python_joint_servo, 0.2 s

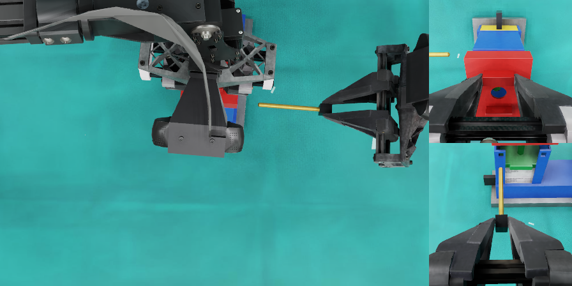R joints -1 -26 71 14 -19 -10, 18 -156 135, 8 88 -47, 100 -9 0, 13. L joints 5 22 -17 -1 85 100, 42 8 178, -1 0 -100, 9 100 0, 34. Camera -160 -6 800, 19 1 -98, 0 -100 -1
right.servo_j([-0.009, -0.450, 1.242, 0.242, -0.340, -0.177])
right.gripper.move(0.013)
left.servo_j([0.088, 0.379, -0.290, -0.013, 1.485, 1.753])
left.gripper.move(0.034)

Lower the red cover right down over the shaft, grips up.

right.gripper.move(0.000)
left.servo_j([0.084, 0.386, -0.273, -0.013, 1.463, 1.767])
left.gripper.move(0.018)
